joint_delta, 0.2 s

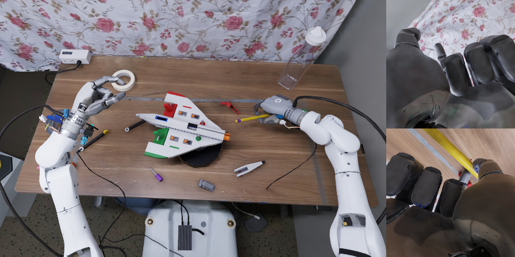R joints -33 -44 -12 -73 -44 41 28, 616 -269 97, 8 20 -98, -96 -26 -14, 8, tips -33 -158 228, -32 -174 230, -13 -144 135, 8 -147 132, 28 -154 129. L joints 55 6 -23 -110 -7 7 -43, 553 222 367, 18 -98 -3, 98 18 -9, 30, tips -60 146 225, -60 185 225, -25 147 126, -5 154 128, 13 161 121. Camera 149 4 947, 43 0 -90, 2 -100 1

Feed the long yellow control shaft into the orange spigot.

R450516541430596481531492t500500500r500500500 L471500556535495410445503t500501500i500500500
